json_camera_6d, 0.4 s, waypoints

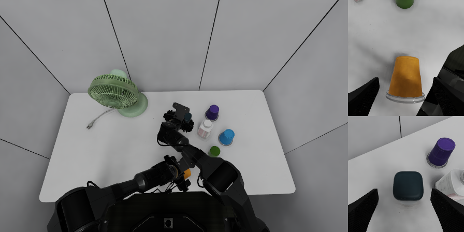R 41 9 859, 31 -23 92, 88 44 -18, 83. L 30 252 781, 30 28 91, 51 76 -40, 87. Camera 885, 2 -47 -88
{"right": {"position": [0.041, 0.009, 0.859], "rotation": [0.362, -0.867, -0.343, 0.879, 0.440, -0.184], "gripper": 0.083}, "left": {"position": [0.030, 0.252, 0.781], "rotation": [0.804, -0.588, -0.085, 0.512, 0.759, -0.403], "gripper": 0.087}}

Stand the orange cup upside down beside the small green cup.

{"right": {"position": [0.054, 0.028, 0.785], "rotation": [0.541, -0.841, 0.010, 0.838, 0.539, -0.082], "gripper": 0.084}, "left": {"position": [-0.020, 0.236, 0.736], "rotation": [0.745, -0.658, -0.112, 0.573, 0.717, -0.396], "gripper": 0.088}}
